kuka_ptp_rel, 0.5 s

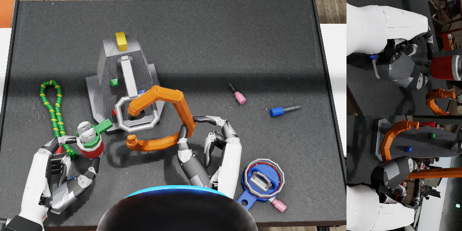R joints 0 -1 28 22 -19 -38 -52, 309 -34 168, 74 62 26, 58 -79 21, 14, tips 5 86 180, -5 118 177, -14 82 116, -32 84 115, -51 89 116. L joints 13 42 -24 2 -27 -31 13, 277 122 125, 55 -83 6, -83 -55 4, 28, tips -3 -79 182, -12 -124 179, -21 -81 116, -38 -83 114, -56 -87 113. Camera 2 17 861, 42 -3 -91, -1 -100 3

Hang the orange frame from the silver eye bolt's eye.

R: PTP_REL {A1 -1.66, A2 0.22, A3 0.05, A4 5.76, A5 -0.27, A6 -4.22, A7 -1.63}
R: GRIP(0.0)
L: GRIP(0.0)
